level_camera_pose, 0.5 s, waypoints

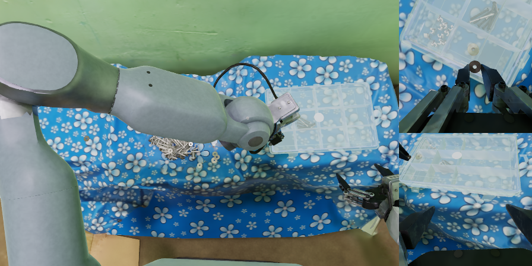R 334 767 146, -20 59 78, 97 3 23, 101. L 142 774 264, 33 91 26, 47 8 -88, 18. Camera 873, -9 95 31, 100 9 0
R584692286480559578597503523101 L536694316533591526547508412018

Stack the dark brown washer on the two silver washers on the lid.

L539693318533590526547508412013
